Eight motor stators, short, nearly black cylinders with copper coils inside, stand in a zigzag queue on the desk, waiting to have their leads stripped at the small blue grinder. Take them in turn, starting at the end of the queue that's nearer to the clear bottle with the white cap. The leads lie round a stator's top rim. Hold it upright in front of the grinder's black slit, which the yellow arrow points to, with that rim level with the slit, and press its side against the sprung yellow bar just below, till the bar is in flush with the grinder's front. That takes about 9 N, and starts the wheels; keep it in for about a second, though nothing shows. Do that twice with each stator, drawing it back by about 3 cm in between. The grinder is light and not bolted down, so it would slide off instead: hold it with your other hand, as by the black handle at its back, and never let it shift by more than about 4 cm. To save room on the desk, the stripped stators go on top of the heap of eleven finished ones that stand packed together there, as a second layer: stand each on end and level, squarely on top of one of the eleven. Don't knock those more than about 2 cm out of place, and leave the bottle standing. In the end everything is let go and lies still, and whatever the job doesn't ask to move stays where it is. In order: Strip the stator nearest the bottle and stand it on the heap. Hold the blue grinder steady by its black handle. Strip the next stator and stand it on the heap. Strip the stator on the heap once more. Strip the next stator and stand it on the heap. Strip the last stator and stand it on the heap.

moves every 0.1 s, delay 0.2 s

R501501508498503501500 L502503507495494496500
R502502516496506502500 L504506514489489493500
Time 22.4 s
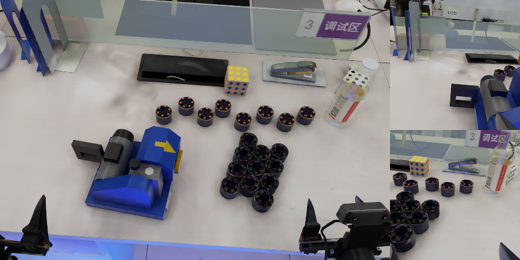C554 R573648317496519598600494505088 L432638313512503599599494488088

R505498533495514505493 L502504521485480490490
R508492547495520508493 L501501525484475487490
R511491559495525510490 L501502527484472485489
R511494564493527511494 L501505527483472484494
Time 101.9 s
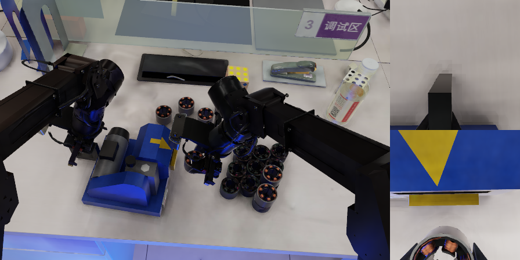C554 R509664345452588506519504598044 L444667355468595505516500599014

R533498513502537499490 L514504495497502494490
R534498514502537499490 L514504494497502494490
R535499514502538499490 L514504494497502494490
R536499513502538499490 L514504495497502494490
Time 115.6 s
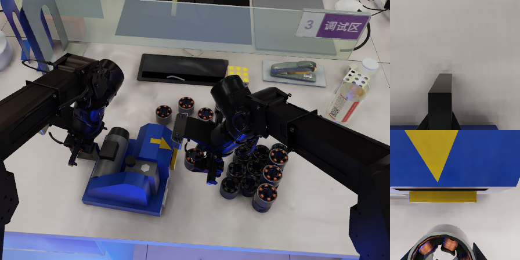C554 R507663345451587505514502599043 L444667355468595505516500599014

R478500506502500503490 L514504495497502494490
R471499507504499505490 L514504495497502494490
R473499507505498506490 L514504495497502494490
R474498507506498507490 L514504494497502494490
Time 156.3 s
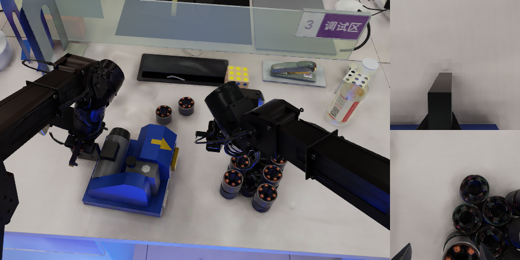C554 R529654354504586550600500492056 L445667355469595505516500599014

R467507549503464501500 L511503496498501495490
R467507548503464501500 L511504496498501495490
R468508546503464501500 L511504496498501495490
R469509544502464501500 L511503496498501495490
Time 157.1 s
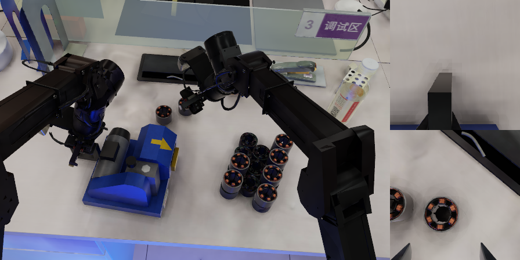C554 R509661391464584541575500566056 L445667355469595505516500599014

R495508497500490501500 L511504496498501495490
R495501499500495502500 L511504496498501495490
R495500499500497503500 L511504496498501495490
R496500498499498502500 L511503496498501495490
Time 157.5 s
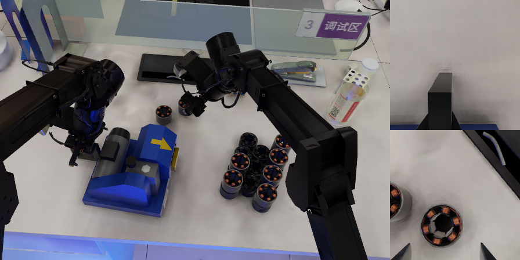C554 R508666392459584535564500577056 L445667355469595505516500599014

R496500498499498502500 L511503496498501495490
R496499498 L511504496498501495490
R497501498 L511504496498501495490
R498501499 L511503496498501495490
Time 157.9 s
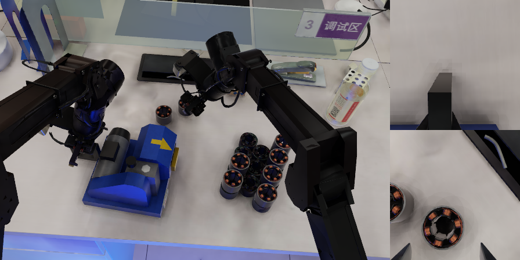C554 R507666392457584534563500578056 L445667355469595505516500599014

L511503496498501495490
L511504496498501495490
L511504496498501495490
L511504496498501495490
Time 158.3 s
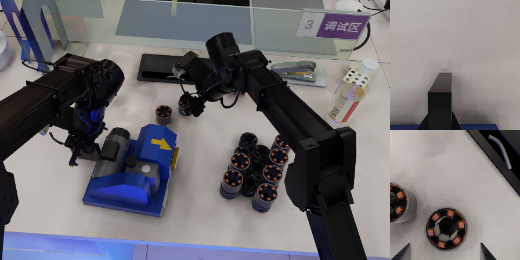C554 R506667392456584533562501578056 L445667355469595505516500599014

L511504496498501495490
L511503496498501495490
L511504496498501495490
R495506503 L511504496498501495490
R490511507 L511503496498501495490
R489520506 L511503496498501495490
R490524503 L511504496498501495490
R495521503 L511504496498501495490
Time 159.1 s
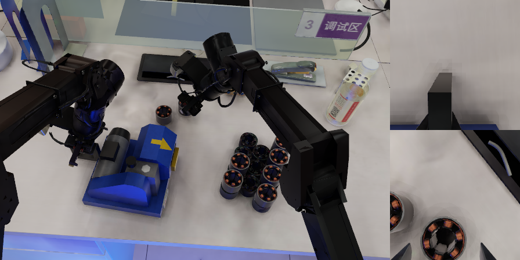C554 R504669394456583533562501579056 L445667355469595505516500599014

R498515504 L511503496498501495490
R499507504502501500472 L511503496498501495490
R500502503502501500472 L511504496498501495490
R500500502501501500484 L511504496498501495490
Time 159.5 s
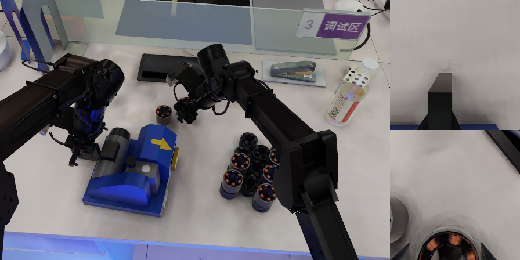C554 R502677394456584532561502579050 L445667355469595505516500599014

R500500501501501500486 L511504496498501495490
R500500501501501500486 L511504496498501495490
R500500501501501500486 L511504496498501495490
R500492501 L511504496498501495490
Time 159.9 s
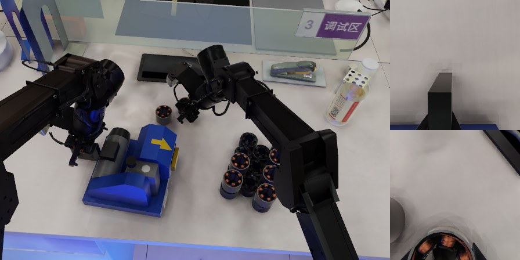C554 R503677394456584533561501579043 L445667355469595505516500599014

R500484501500500500490 L511503496498501495490
R500475498500496500490 L511503496498501495490
R500468494500492501490 L511504496498501495490
R503476478500489501490 L511504496498501495490
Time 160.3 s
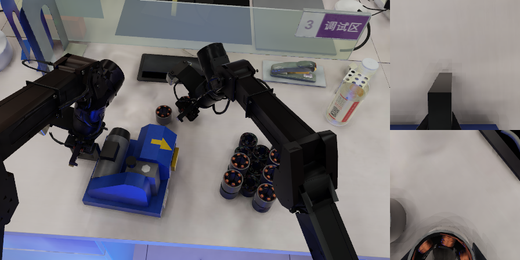C554 R503674394457584533562501579043 L445667355469595505516500599014

R506488463499487501490 L511503496498501495490
R508488452502485502490 L511504496498501495490
R506480448505483504490 L511504496498501495490
R506479444506482504490 L511503496498501495490
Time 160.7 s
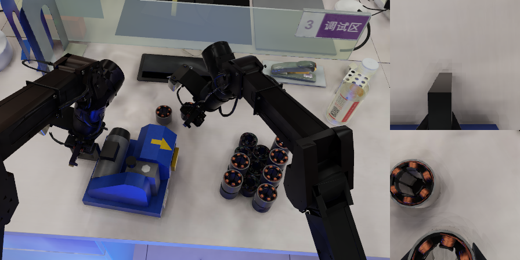C554 R505671383455586523552504586043 L445667355469595505516500599014

R507483443505481504490 L511504496498501495490
R506487443504482504490 L511504496498501495490
R506488444503482504490 L511504496498501495490
R500488457502485503490 L511504496498501495490
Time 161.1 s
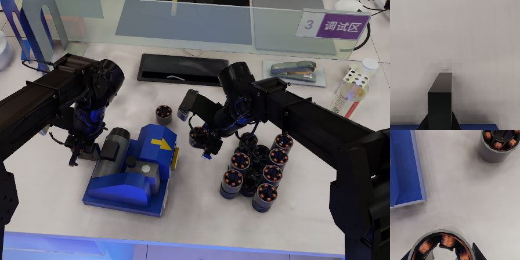C554 R511667360449585515533503594043 L445667355469595505516500599014

R494489469502488503490 L511504496498501495490
R487493483501493503490 L511504496498501495490
R484494492500496503490 L511503496498501495490
R488494498501498503490 L511503496498501495490
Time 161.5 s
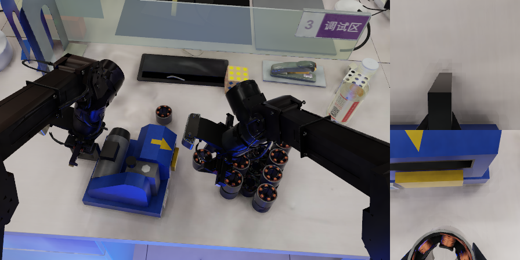C554 R512665345447584508518502598043 L445667355469595505516500599014

R493495500 L511504496498501495490
R497496500 L511504496498501495490
R498497499 L511503496498501495490
R498497499 L511504496498501495490
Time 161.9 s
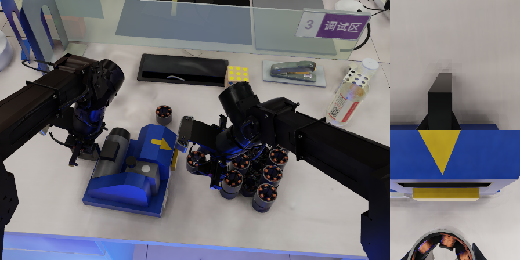C554 R509664344446584508515501599043 L445667355469595505516500599014

R497497499 L511504496498501495490
R498497499 L511504496498501495490
R498497499 L511504496498501495490
R499498500 L511503496498501495490
L511503496498501495490
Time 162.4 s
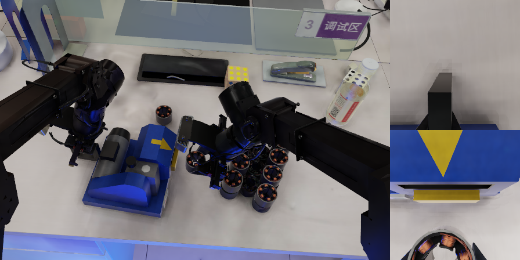C554 R508664344445583507515501599043 L445667355469595505516500599014

L511504496498501495490
R492500503 L511504496498501495490
R484500506500498500490 L511503496498501495490
R478501506500498501490 L511503496498501495490
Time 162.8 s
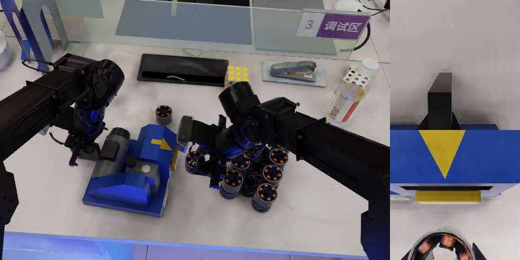C554 R508663344444583507515502599043 L445667355469595505516500599014

R477503502499499501490 L511504496498501495490
R478502501500499502490 L511504496498501495490
R472502502502498505490 L511503496498501495490
R474501502502497505490 L511504496498501495490
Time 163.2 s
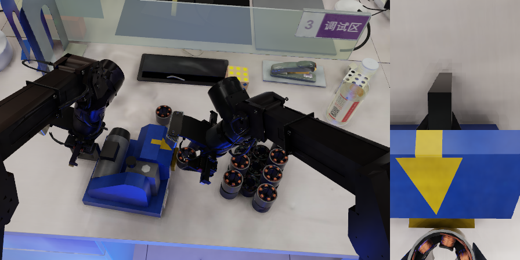C554 R503663346444583506515502599043 L445667355469595505516500599014

R475500502503497506490 L511504496498501495490
R476498500503496506490 L511504496498501495490
R477498500504496506490 L511503496498501495490
R477498500504496506490 L512503496498501495490
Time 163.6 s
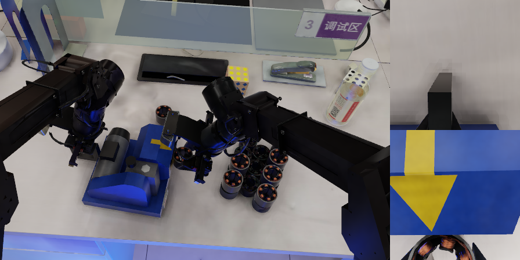C554 R501664347445583506516503599042 L445667355469595505516500599014

R477498501504496506490 L512504496498501495490
R477498501504496506490 L511504496498501495490
R477498500504496506490 L511504496498501495490
R477498500504496506490 L512503496498501495490
R477498501504496506490 L512503496498501495490
R477498501504495506490 L511504496498501495490
R477498500504495506490 L511503496498501495490
R477498500504495506490 L511503496498501495490
R477498500504495506490 L512504496498501495490
R485498500504496504490 L512504496498501495490
R492499499503496503490 L511503496498501495490
R502499498502496502490 L511503496498501495490
R511500496501497500490 L512504496498501495490
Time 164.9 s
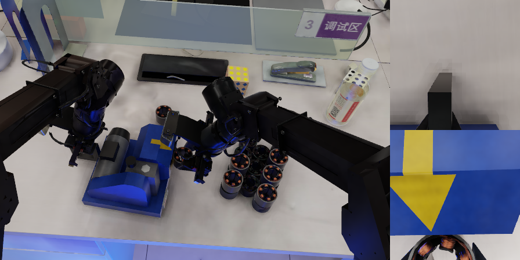C554 R501664347445583507517503599042 L445667355469595505516500599014

R515500495 L512504496498501495490
R523500495 L511503496498501495490
R522499498 L511503496498501495490
R515500498 L512504496498501495490
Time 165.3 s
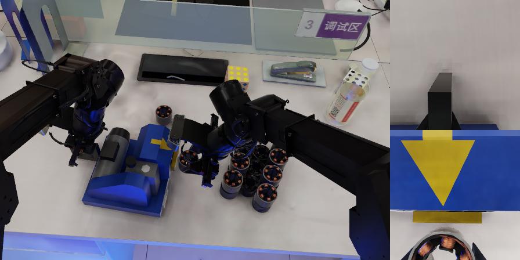C554 R506664345444583505514503599042 L445667355469595505516500599014

R501500498 L511504496498501495490
R493500498 L511503496498501495490
R484500500 L511504496498501495490
R478502502 L511504496497501495490
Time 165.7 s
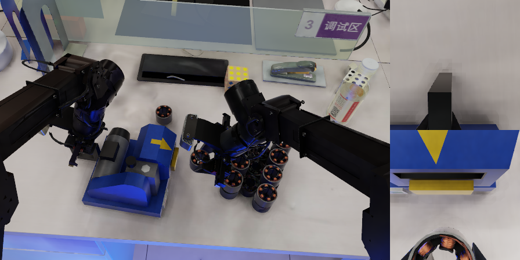C554 R510663345444583507514502599042 L445667355469595505516500599014

R477503503500500500490 L512503496498501495490
R478503504501501501490 L511503496498501495490
R480502506501501502490 L511504496498501495490
R474500506503499504490 L511504496498501495490
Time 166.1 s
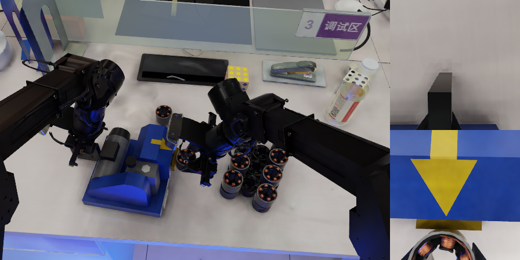C554 R503663345444582505513503599042 L445667355469595505516500599014

R475499505504498505490 L511503496498501495490
R477498505504497506490 L511503496498501495490
R477498505505496506490 L511504496498501495490
R477498505505496506490 L511504496498501495490
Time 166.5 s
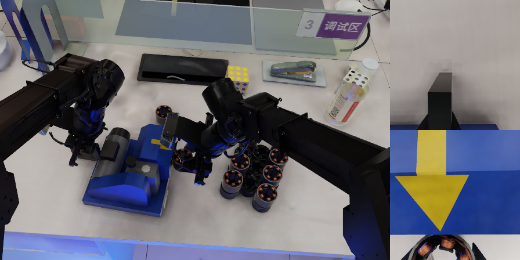C554 R501663345445583505516504599042 L445667355469595505516500599014

R477497505505496506490 L511503496498501495490
R477497504505496506490 L511503496498501495490
R477497504505496506490 L511504496498501495490
R477497504505496506490 L511504496498501495490
